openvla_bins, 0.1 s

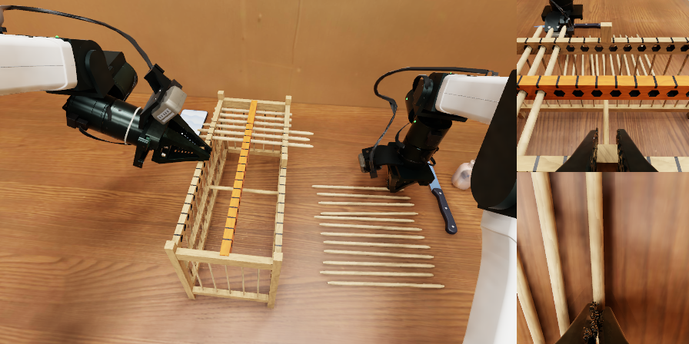R 305 33 652, -1 66 75, 4 -75 66, 5. L -92 -33 473, 90 35 25, -11 75 -65, 12. Camera 523, 2 -66 -75

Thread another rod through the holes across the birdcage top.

127 121 115 133 129 129 0 128 128 128 128 128 128 0
